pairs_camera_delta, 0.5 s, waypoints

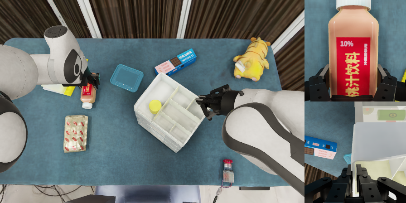R 162 -5 644, -50 -10 86, -61 74 -27, 5. L -288 -68 895, 2 45 89, -100 2 1, 54. Camera 845, -1 -35 -94

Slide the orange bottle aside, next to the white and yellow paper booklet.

R: rotation rx=-0.4 ry=+0.7 rz=+0.4 grip=-5 | L: position x=-4 y=-8 z=+7 rotation rx=-0.8 ry=-0.5 rz=+1.4 grip=-40
